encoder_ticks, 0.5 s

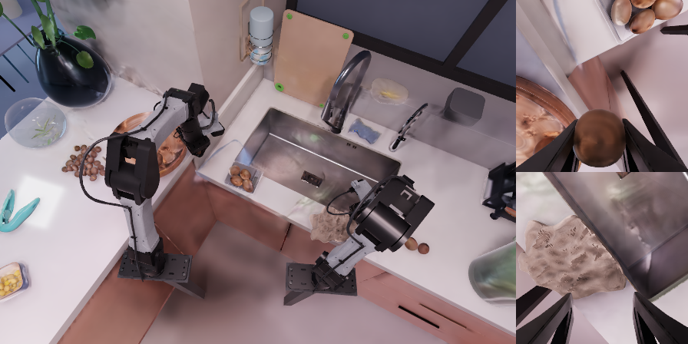R joints -40 102 44 -29 -14 -67, 236 -393 119, 21 15 -97, 47 -88 -3, 54. L joints -13 113 93 -69 0 37, 367 170 242, 1 0 -100, -76 -65 0, 37. Camera -141 -50 1094, 46 1 -89, 7 -100 2
1594,3203,2550,1724,1884,1282,54,1906,3335,3102,1261,2048,2468,37

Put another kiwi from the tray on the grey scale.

1450,3296,2686,1620,1887,1114,55,1826,3389,3092,1333,2043,2486,35
